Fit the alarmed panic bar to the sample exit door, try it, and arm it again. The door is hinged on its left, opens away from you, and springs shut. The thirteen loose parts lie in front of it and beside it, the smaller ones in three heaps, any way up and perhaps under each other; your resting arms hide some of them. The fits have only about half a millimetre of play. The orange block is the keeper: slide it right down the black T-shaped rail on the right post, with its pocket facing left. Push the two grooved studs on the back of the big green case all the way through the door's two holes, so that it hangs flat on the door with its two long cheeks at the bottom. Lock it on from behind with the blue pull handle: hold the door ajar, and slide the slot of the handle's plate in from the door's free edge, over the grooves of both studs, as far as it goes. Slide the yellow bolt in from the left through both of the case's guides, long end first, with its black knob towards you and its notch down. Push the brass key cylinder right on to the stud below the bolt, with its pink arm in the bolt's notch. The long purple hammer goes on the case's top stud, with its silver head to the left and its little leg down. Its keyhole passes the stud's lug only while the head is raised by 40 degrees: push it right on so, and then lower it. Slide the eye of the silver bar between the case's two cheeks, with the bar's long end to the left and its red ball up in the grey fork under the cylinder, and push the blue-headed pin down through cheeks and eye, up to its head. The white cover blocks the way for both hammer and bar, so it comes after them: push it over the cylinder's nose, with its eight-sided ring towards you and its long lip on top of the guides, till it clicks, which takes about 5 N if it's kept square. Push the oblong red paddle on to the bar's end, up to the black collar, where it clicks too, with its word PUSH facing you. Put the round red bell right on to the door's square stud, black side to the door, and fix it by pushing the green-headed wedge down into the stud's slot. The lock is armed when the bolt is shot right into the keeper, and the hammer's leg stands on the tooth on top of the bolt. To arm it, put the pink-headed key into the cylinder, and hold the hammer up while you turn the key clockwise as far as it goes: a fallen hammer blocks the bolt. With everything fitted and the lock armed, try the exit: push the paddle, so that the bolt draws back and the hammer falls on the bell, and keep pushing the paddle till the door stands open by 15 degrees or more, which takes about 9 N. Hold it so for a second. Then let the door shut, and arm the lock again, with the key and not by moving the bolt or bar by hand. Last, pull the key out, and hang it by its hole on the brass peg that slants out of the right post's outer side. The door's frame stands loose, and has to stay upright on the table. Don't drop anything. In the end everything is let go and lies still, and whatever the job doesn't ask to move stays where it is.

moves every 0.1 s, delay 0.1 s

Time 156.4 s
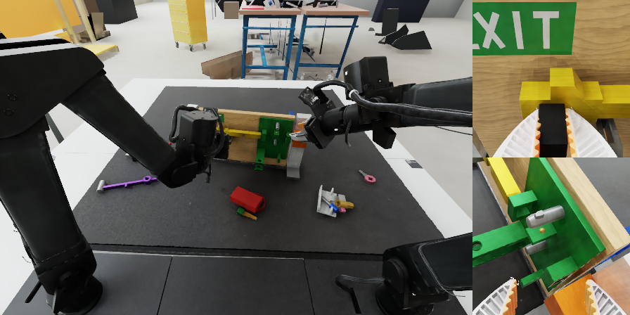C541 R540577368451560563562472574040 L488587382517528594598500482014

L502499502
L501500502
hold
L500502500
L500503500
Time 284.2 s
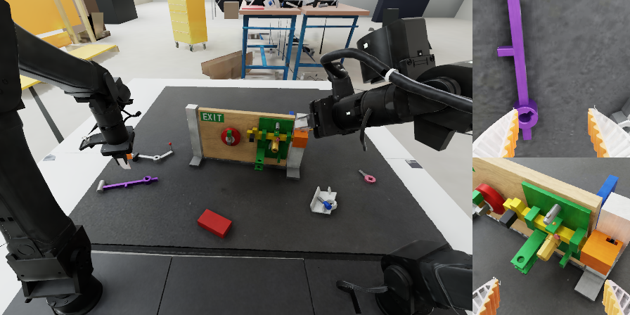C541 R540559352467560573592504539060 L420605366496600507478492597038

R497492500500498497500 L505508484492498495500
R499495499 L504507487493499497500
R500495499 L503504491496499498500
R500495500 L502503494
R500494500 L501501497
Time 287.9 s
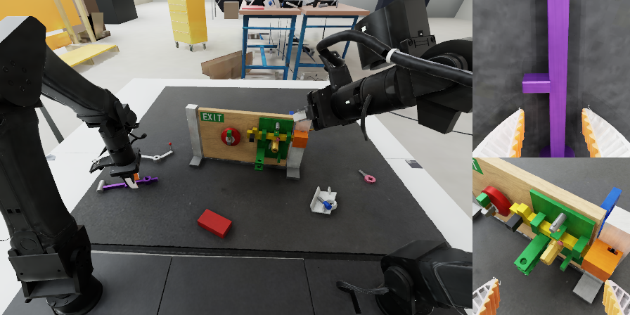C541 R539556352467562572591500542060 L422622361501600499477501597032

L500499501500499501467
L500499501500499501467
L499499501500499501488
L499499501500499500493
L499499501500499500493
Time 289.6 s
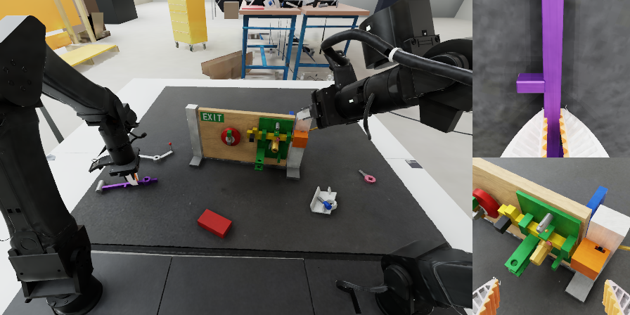C541 R544556354472562574593500536060 L423620360501600497477503597008

R544500510500516500500 L505459511511499505493
R532500506500511500500 L521457517523503510493
R521501504500508500500 L535457520532506514493
R510501502500504500500 L552456515539510518493
R506500501 L559456513544510519493
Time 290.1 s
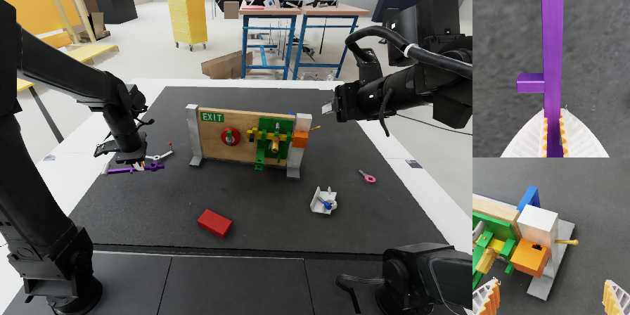C541 R557556357485562577598501519060 L432607364496599516485483597008

R505500501 L564453513547511519493
R505501501 L565450515549510518493
R505500501 L567446516551510516493
R505500501 L568442516552510514493
R504500500 L570439513552511512493
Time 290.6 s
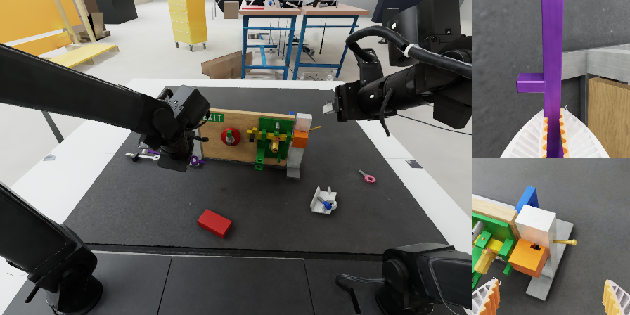C541 R558556358485562577598501518060 L466595363490578562522441578008

R502500500 L571438511552511510493
L566444507547511510493
L561448504544510510493
L551449502540508508493
L545451500537507506493
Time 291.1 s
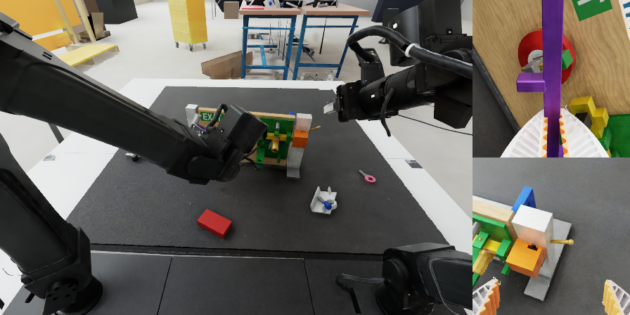C541 R559556358486562578598501517060 L498581363504538593548418531008

L537457498532506506493
L532461496529506506493
L527469496524505506493
L525475497520505505493
L519480504515503503493
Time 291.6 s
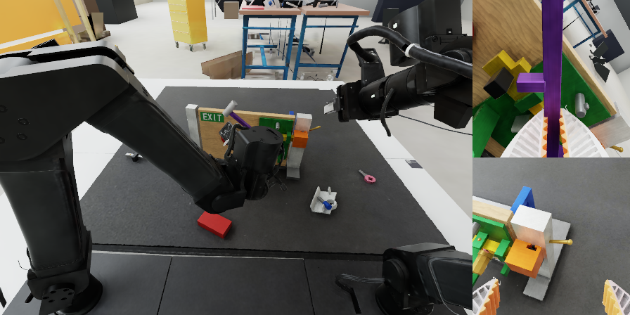C541 R559556358486562578599500517060 L516576362516511598563422498008

L515482510510502500493
L510482515507501497493
L507484519505501496493
L502485519505500495493
L499486515504500495493
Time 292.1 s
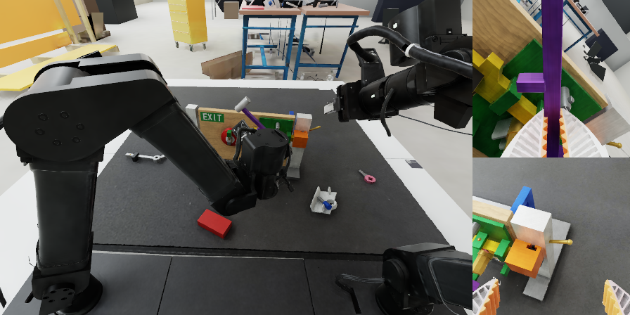C541 R559556358486562578599500517060 L521575367517505598567426492008

L500487508504500495493
L502486504504501495493
L502486503504501495493
L501487502504501496493
L500487502504501496493
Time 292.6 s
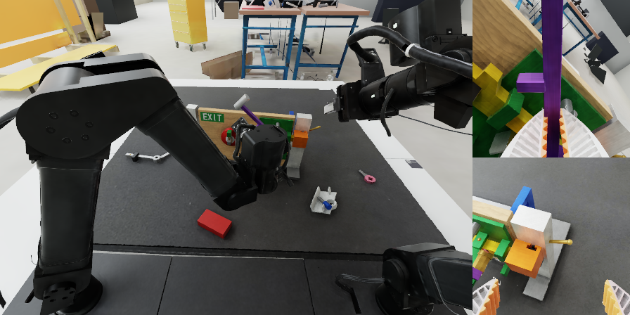C541 R559556358486562578599500517060 L521575369517505598567426493008

L500487502504501496493
L500488502504501495493
L500489502503500496493
L500492501502500497493
L500495500
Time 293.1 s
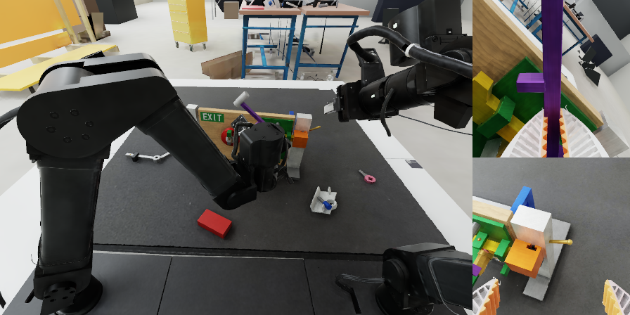C541 R559556358486562578599500517060 L521573369517502598565425490008

L500497500
hold
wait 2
L500499501
L501498502501500499493
L501499503
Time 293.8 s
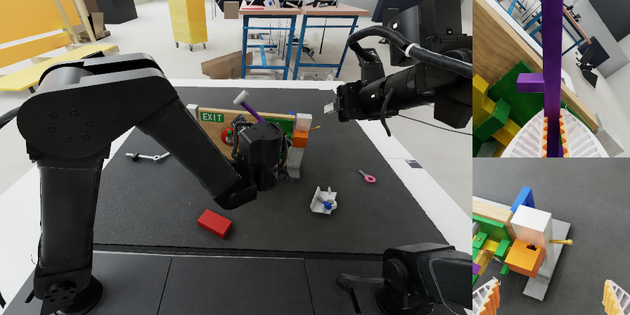C541 R559556358486562578599500517060 L521572369517501598564424490008

L501500504
L501503504
L502505505
L502506505
L502506505
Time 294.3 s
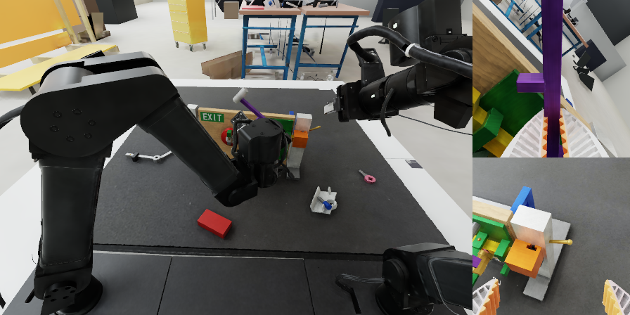C541 R559556358486562578599500517060 L521571371517500599563423489007

L501505503
L501505502
L501506501
L501506501
L501506501
L501506500
L501506500
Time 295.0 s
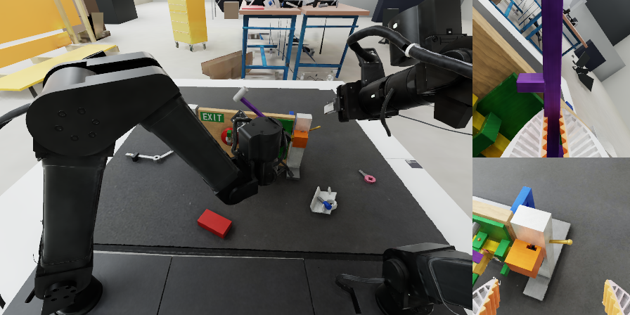C541 R559556358486562578599500517060 L521571372517499599563423489007

L501504500
L501503500
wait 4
L501501501
L501501502
L501501503
